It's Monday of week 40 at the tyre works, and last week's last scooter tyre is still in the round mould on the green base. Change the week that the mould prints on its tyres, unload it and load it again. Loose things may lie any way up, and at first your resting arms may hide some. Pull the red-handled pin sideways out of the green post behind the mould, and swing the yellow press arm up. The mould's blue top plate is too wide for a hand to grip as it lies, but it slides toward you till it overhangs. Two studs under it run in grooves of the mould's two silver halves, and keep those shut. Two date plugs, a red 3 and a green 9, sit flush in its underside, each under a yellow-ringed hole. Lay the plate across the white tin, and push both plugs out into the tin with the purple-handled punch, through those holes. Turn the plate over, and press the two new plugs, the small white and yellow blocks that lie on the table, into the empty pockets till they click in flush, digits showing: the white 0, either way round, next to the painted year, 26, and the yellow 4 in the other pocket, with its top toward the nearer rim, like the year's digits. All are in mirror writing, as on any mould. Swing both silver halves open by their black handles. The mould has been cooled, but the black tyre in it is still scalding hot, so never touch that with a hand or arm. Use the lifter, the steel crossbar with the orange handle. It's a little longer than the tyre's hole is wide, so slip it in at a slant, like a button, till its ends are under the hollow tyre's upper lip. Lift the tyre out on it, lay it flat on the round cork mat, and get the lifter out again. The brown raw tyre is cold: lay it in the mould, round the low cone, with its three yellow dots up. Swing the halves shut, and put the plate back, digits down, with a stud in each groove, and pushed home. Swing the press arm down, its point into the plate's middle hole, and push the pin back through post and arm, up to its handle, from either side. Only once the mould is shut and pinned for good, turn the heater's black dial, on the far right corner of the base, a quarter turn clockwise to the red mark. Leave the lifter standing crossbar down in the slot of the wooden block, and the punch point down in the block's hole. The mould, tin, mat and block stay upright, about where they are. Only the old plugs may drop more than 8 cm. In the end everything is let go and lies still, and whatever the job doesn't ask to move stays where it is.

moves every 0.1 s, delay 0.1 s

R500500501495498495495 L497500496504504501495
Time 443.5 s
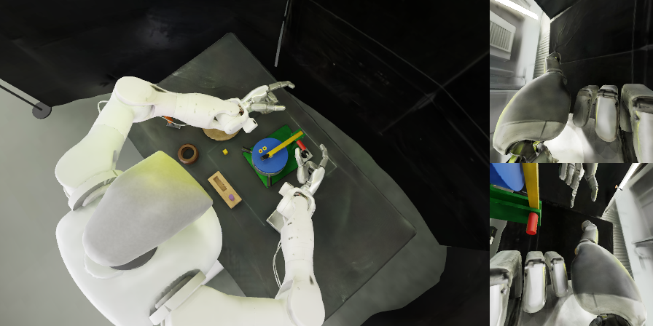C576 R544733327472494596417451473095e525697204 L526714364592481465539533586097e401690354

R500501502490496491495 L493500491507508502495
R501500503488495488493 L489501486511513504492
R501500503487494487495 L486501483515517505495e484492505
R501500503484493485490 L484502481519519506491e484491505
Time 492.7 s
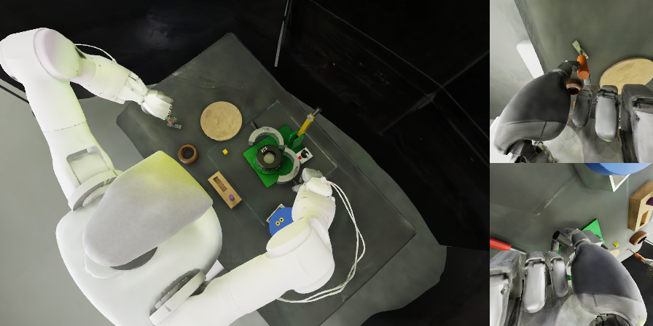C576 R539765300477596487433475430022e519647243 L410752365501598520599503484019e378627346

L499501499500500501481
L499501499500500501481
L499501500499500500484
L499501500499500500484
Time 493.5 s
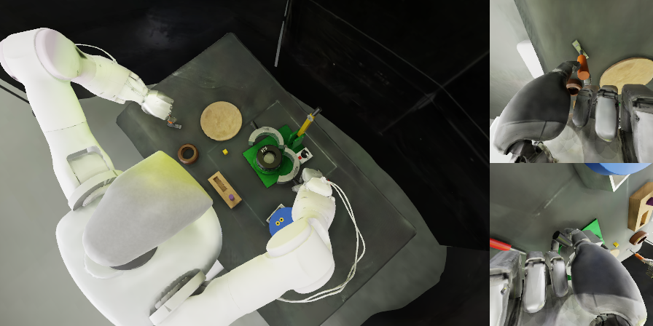C576 R539765300477596487433475430022e519647243 L410752365500598519599503484019e379626346

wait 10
L498493500
L498485500
L504475500
L508470499
L528473497504500502490
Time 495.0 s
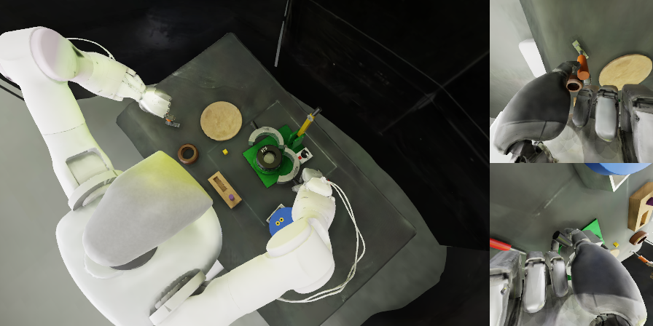C576 R539765300477596487433475430022e519647243 L411743364500598519599503484019e383620341

L546477494506499503490
L553478493507499504490e540479478
L554478492507500505490e543481475
L554479492507501505490
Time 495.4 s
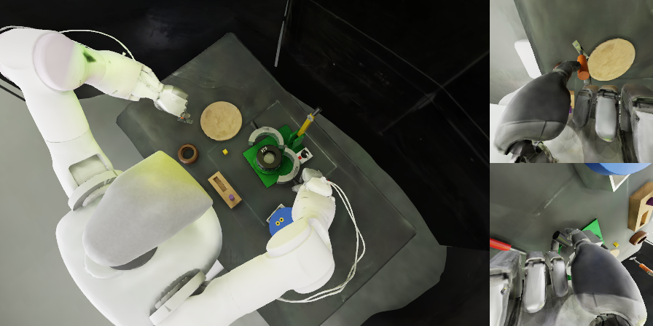C576 R539765300477596487433475430022e519647243 L433733362494596529599510486019e395612332

L554479492506500504490
L555478492506500504490
L556478491507500504490e532492473
L556481488505500502490e528496478
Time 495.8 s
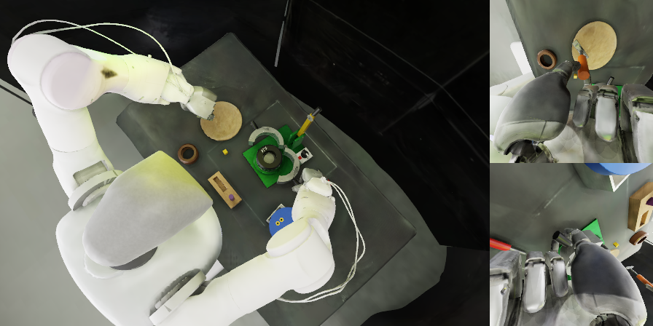C576 R539765300477596487433475430022e519647243 L457724358489592538598517488019e407607323

L555484486503501500490
L555489481500501496490
L554494476498501494490
L550502470494502489490e503513520
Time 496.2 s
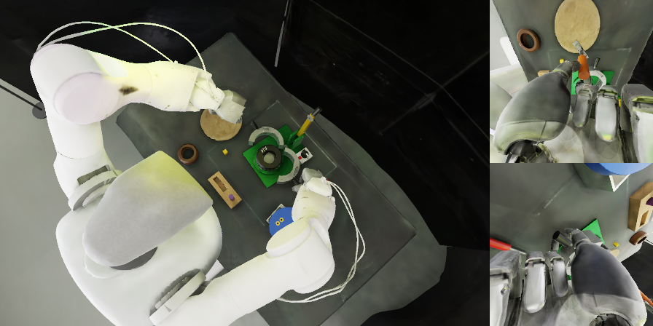C576 R539765300477596487433475430022e519647243 L481719350494592539598512487019e415609320

L546509465490502484490e500518530
L539514463487502481490
L533518462486503480490
L525517468488502483490
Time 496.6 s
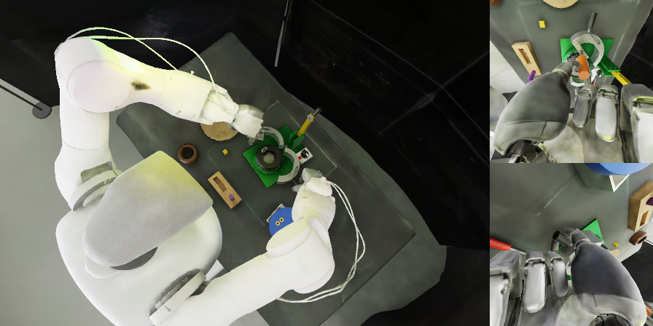C576 R539765300477596487433475430022e519647243 L498724334521595522597482483019e419616329

L521514474490502487490
L515509482493502491490
L510507488495501493490e503515512
L505503494498500497490e499509509
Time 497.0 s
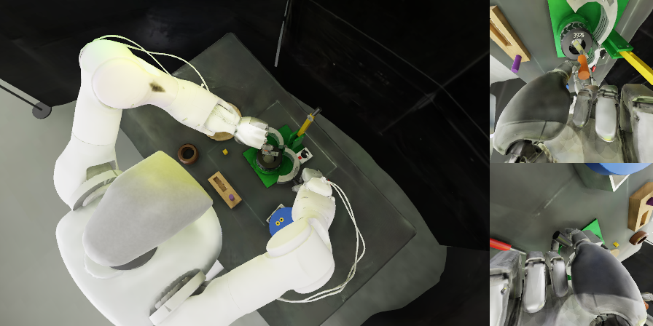C576 R539765300477596487433475430022e519647243 L505728326536593511593466484019e423623334

L501501498
hold
hold
hold
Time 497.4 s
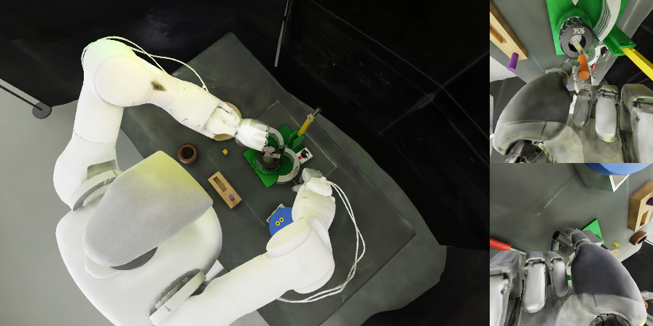C576 R539765300477596487433475430022e519647243 L506728326536593511593466484019e423626335

L500506500
L500512500499500499490
L500511499
L498509500e498510509
L496509501e495510511
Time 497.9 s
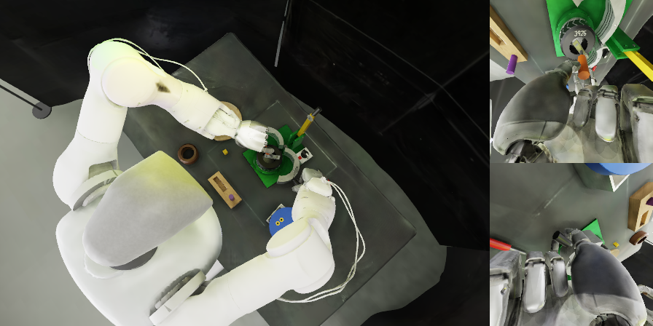C576 R539765300477596487433475430022e519647243 L505732325537592510592465484019e424628337

L493508502
L492505502
L492504502
L493504502500500501490
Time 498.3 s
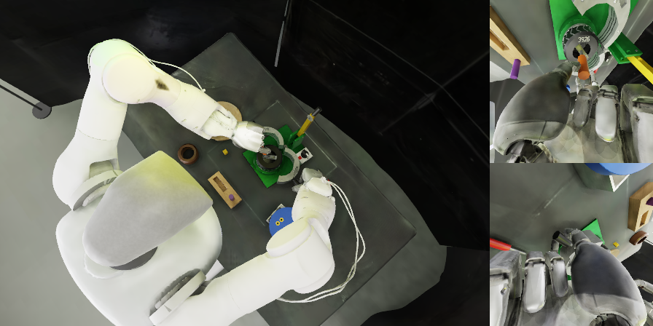C576 R539765300477596487433475430022e519647243 L502735326537592510592465484019e422630339

L498502500501500503490e495502505
L502501499501500505490e497501502
L504500499501500505490
L505500499501500505490
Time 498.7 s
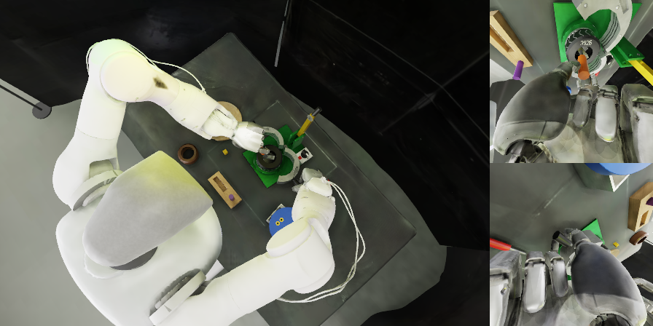C576 R539765300477596487433475430022e519647243 L502736326531594511594471484019e422630340

L505500499501500505490
L504500499501501505490
L504500499501501505490
L504500499502500505490
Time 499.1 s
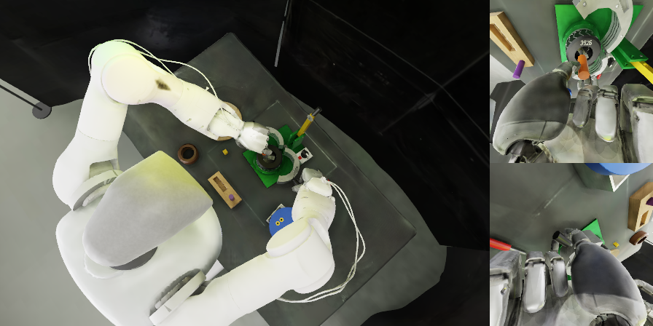C576 R539765300477596487433475430022e519647243 L504736326524596513596478483019e424629338

L504500499502500505490
L504500498501500504490
L504500498501500504490
L504500499501500505490
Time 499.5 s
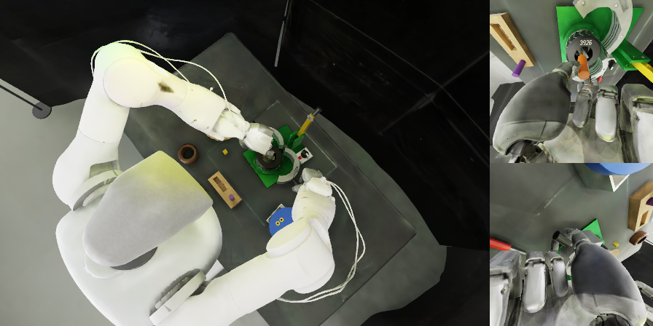C576 R539765300477596487433475430022e519647243 L506736325517597515597485483019e426629336

L506500499501500505490
L507500498501500505490
L507500497501501505490
L507500497501501505490
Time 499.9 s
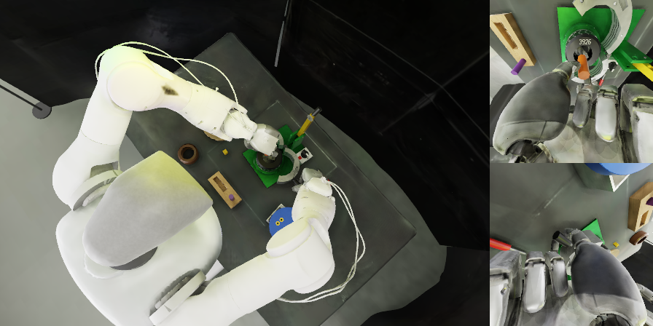C576 R539765300477596487433475430022e519647243 L508736325510598517598493483019e429629334

L507500498501500505490
L507500498501500505490e504506501
L507498498501500505490e502506503
L506496498501500504490
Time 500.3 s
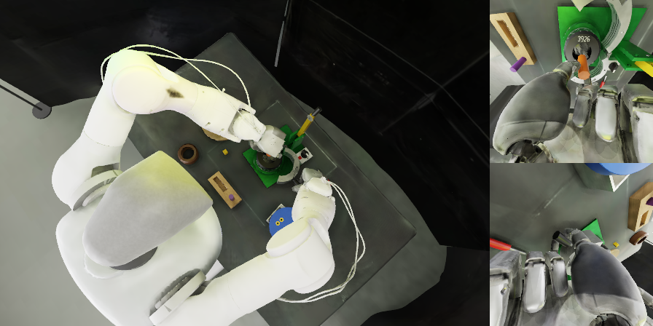C576 R539765300477596487433475430022e519647243 L511736324503598518599500483019e431630333

L503493499
L500490500
L500487500
L500486499e491496505
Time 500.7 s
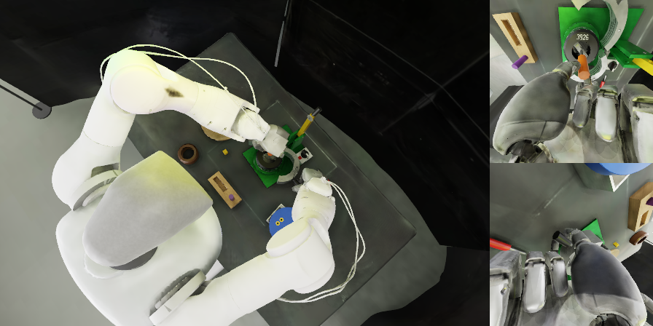C576 R539765300477596487433475430022e519647243 L512732324501598519598502483019e430629333

L500491500e493500506
L500491501
L500488500
L500486500
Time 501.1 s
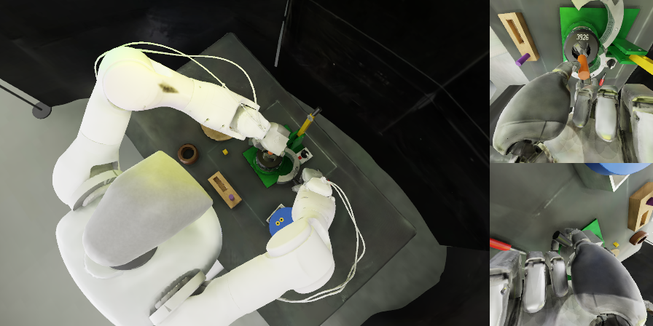C576 R539765300477596487433475430022e519647243 L512727324501598519598502483019e427628334

L500487500
L500487500
L500486500
L500491500
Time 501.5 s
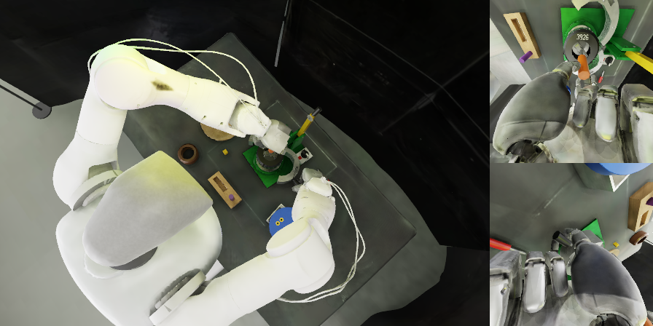C576 R539765300477596487433475430022e519647243 L512722324501598519598502483019e426625333

L500497500
hold
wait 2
L497491503501500501490
L494482506502501501490
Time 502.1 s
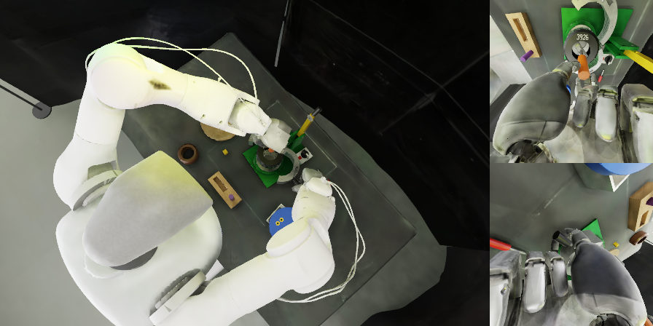C576 R539765300477596487433475430022e519647243 L511720324500598519598503483019e423623333

L481484519507502503490
L468491531511503505490
L461495538511503505490
L457497541511502505490
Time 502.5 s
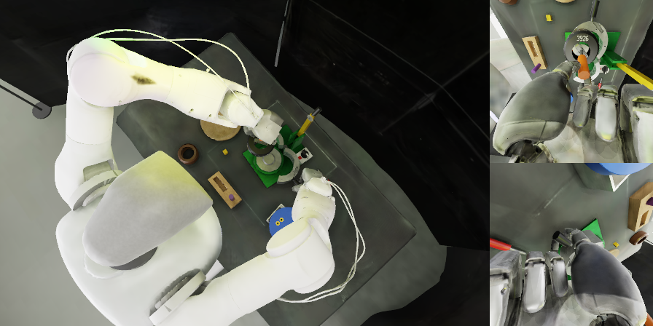C576 R539765300477596487433475430022e519647243 L499715336495595532597511480019e416618333

L460503538507500502490
L464508534502498500490e471503515
L467513531499496499490e470509520
L469516529497495498490
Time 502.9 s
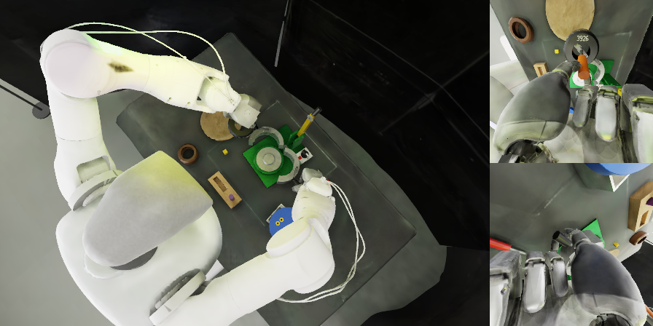C576 R539765300477596487433475430022e519647243 L483718351493593537597514483019e404617337

L470519527494493496490
L470521526493492495490
L470522526492492495490
L471521526492492495490
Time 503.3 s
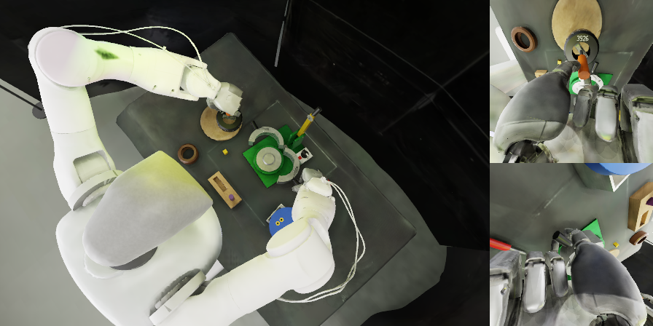C576 R539765300477596487433475430022e519647243 L470727362495596527599507493019e394623344

L477519521494494496490
L482518516495496497490
L489518509497497499490e491516509
L494518504e497513508
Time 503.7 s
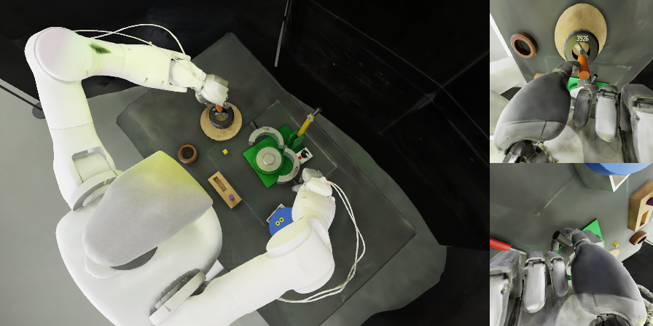C576 R539765300477596487433475430022e519647243 L463735369497598519600503500019e388630349

L498517502
L500516501
L500514500
L499513500
